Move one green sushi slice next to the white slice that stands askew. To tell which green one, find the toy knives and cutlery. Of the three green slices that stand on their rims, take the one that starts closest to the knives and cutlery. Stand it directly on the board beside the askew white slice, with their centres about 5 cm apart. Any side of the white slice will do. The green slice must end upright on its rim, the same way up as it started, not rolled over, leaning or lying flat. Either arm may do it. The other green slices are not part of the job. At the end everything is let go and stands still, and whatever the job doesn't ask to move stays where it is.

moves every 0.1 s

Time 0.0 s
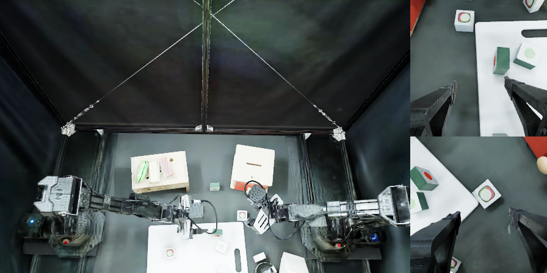C563 R544787319452586517562519576060 L504791314575567501503499400061

L502497498501500506477
L504493496503500513477
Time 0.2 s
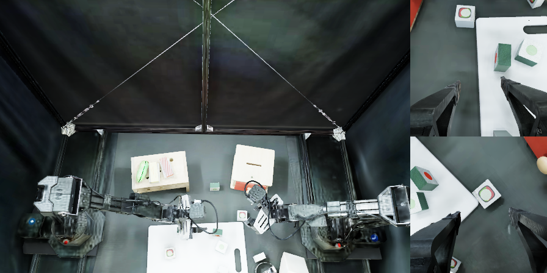C563 R544787319452586517562519576060 L503791314571571502503500400045

L513484489503504514486
L518479484503508514500
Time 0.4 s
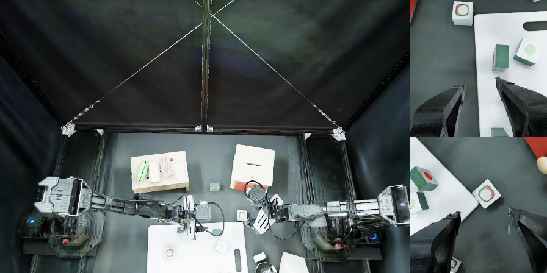C563 R544787319452586517562519576060 L505790313563577502501502400038

L519482483501508513500
L518487484499506512500
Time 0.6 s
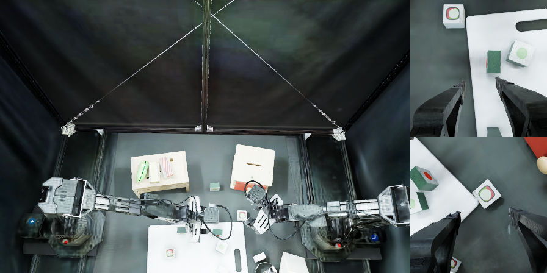C563 R544787319452586517562519576060 L507788310556583500496502400038

L516489485499506510500
L513490489500505506500
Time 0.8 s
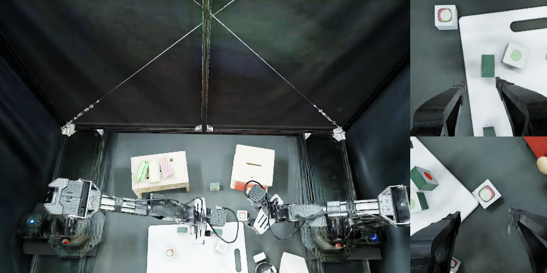C563 R544787319452586517562519576060 L509787308550586498493501400038

L511494492500504505500
L510496493500503504500
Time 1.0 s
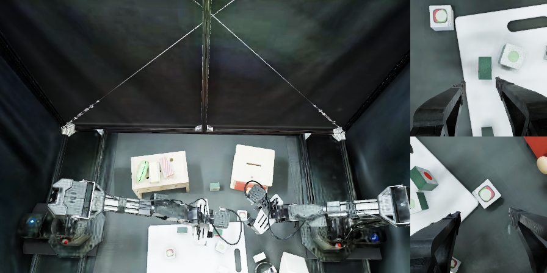C563 R544787319452586517562519576060 L510787307548588497492501400038

L510497493500503504500
L509498493501504503500
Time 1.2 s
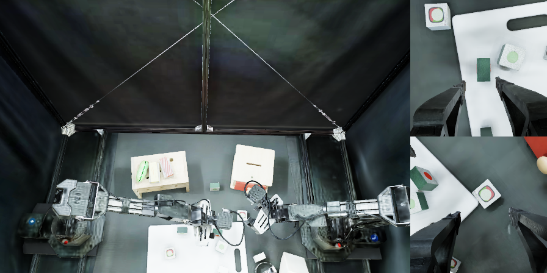C563 R544787319452586517562519576060 L511788307544590496491500400038

L509498493501504503500
L509497493500504503500
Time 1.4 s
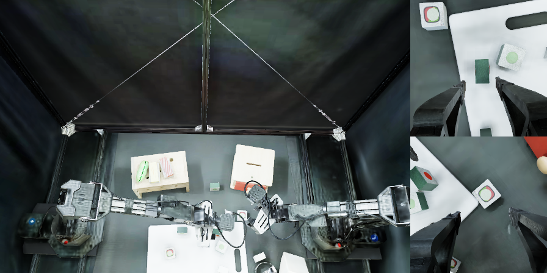C563 R544787319452586517562519576060 L511790306540591496489500401038

L508495495500503501500
L507493496
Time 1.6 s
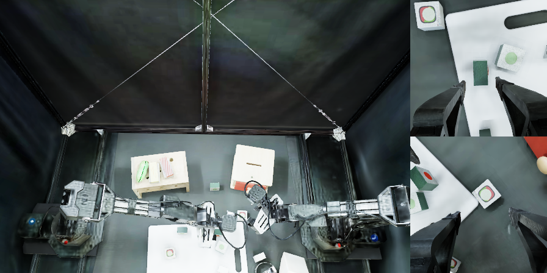C563 R544787319452586517562519576060 L512790305538592495488500401038

L506491498
L505491497
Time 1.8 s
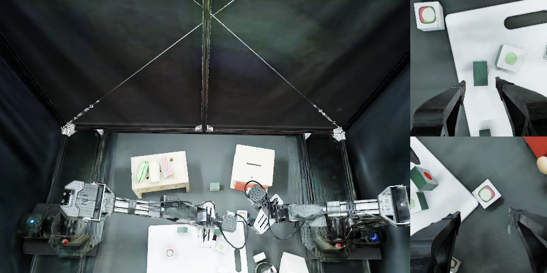C563 R544787319452586517562519576060 L512790305538592495488500401038

L505491497
L504493498
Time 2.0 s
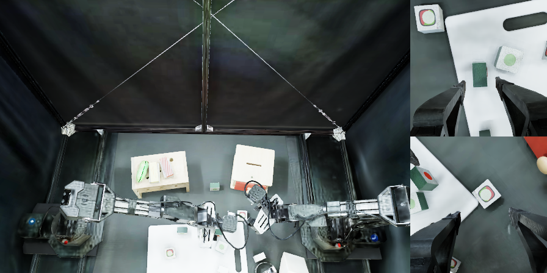C563 R544787319452586517562519576060 L513790305539592495487500401038

L504493500
L502495500
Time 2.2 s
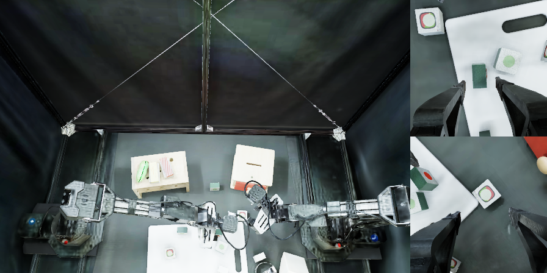C563 R544787319452586517562519576060 L513789305540592495487500401038

L501496500
L501496500
L500498500
L500498500
L500498500
L501497500
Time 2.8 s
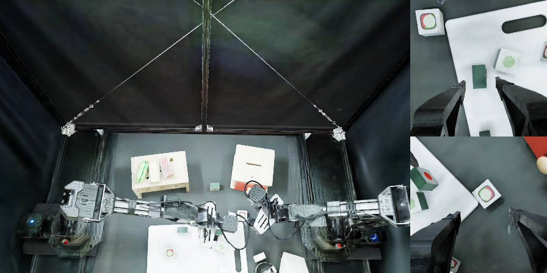C563 R544787319452586517562519576060 L513789305540592495487500401038

hold
hold
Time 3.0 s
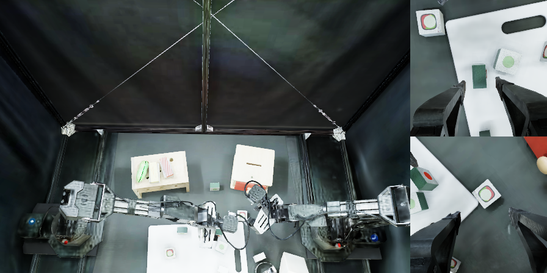C563 R544787319452586517562519576060 L513789305540592495487500401038

hold
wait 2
L500507500
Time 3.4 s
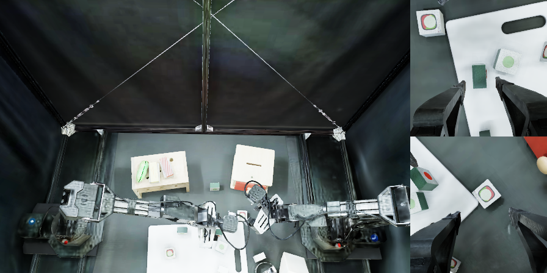C563 R544787319452586517562519576060 L513788305540591495487500401038

L500516500
L499523500
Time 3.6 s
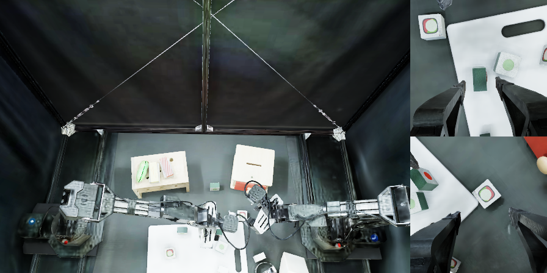C563 R544787319452586517562519576060 L515789305542590495487500401038

L496531500
L495531500500499503500
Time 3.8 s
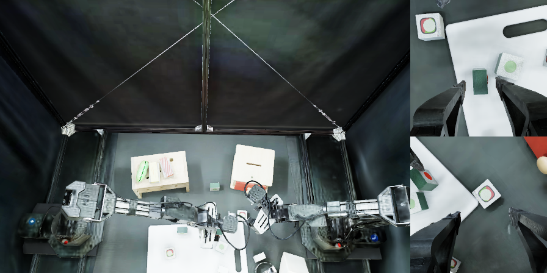C563 R544787319452586517562519576060 L515791305543590495487500401038

L494528500500499504500
L494522500500499504500
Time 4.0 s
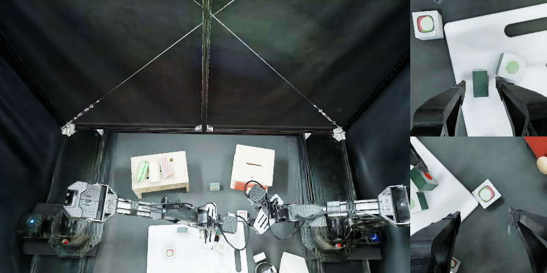C563 R544787319452586517562519576060 L515793305543590495487500401038

L494519500500500504500
L494517501500499503463
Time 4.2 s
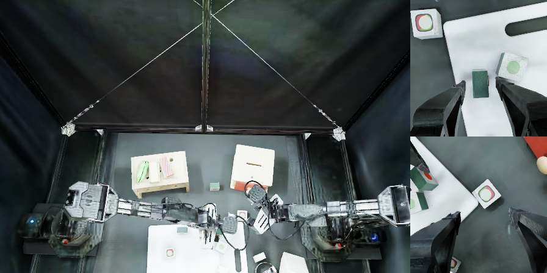C563 R544787319452586517562519576060 L515794305543590495487500401031

L494515500500500503463
L494515500500500503476
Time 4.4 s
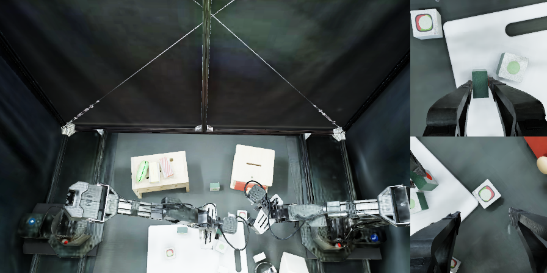C563 R544787319452586517562519576060 L515794305543590495487500401020

L494515500500499504480
L493515500500499504480
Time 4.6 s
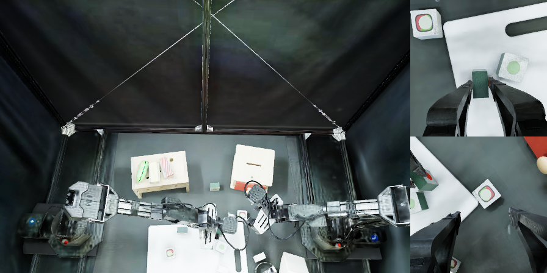C563 R544787319452586517562519576060 L515794305543590495487500401020

L494514500500500503480
L495506500500500503490
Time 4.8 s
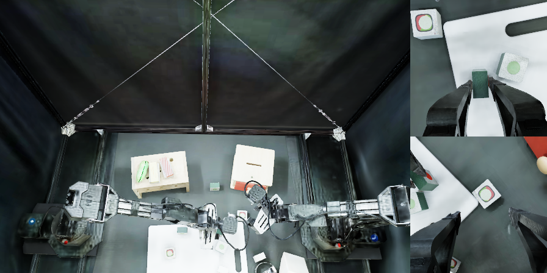C563 R544787319452586517562519576060 L515794305543590495487501401020

L495498500500500503490
L493482494500503503490
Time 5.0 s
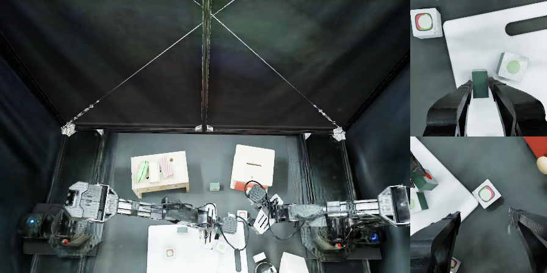C563 R544787319452586517562519576060 L514794305541591495487500401020

L492468488500506503490
L493466475500509500490
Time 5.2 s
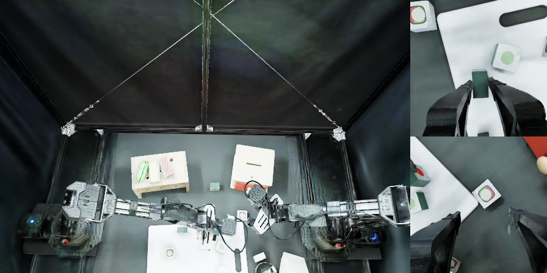C563 R544787319452586517562519576060 L511791303538592494483500401021

L495469465500511498490
L496478465500510497490
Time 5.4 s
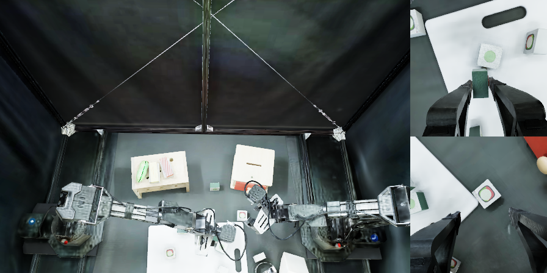C563 R544787319452586517562519576060 L510788296537592491477500403021

L495485466499509498490
L495489469499508498490
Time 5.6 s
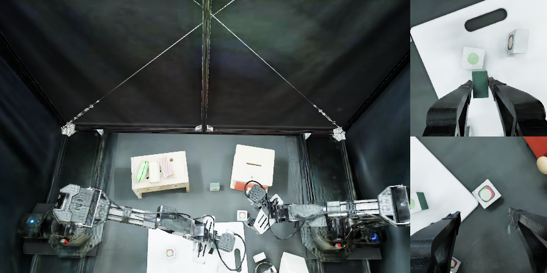C563 R544787319452586517562519576060 L509786291538592489472500404021

L493493473500507499490
L494493476500506498490
